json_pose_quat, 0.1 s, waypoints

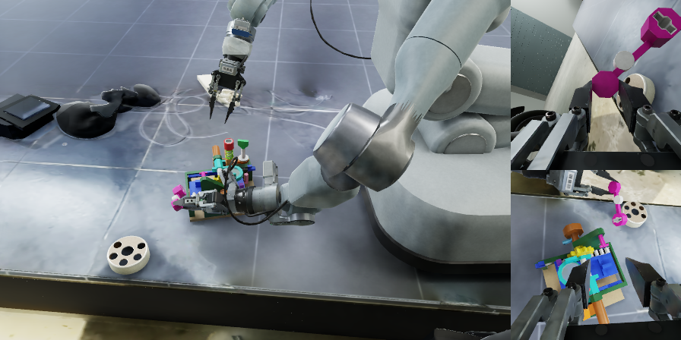R 450 -39 279, 28 59 -76, 96 -14 24, 39. L 539 174 171, 97 -15 -21, -25 -46 -85, 26. Camera 368 863 873, -1 -76 -65, -100 2 0
{"right": {"position": [0.450, -0.039, 0.279], "rotation": [0.126, -0.682, -0.645, -0.321], "gripper": 0.039}, "left": {"position": [0.539, 0.174, 0.171], "rotation": [0.273, -0.638, 0.442, -0.568], "gripper": 0.026}}

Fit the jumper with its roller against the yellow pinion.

{"right": {"position": [0.471, -0.052, 0.297], "rotation": [0.101, -0.605, -0.727, -0.309], "gripper": 0.042}, "left": {"position": [0.527, 0.164, 0.195], "rotation": [0.325, -0.548, 0.476, -0.606], "gripper": 0.000}}
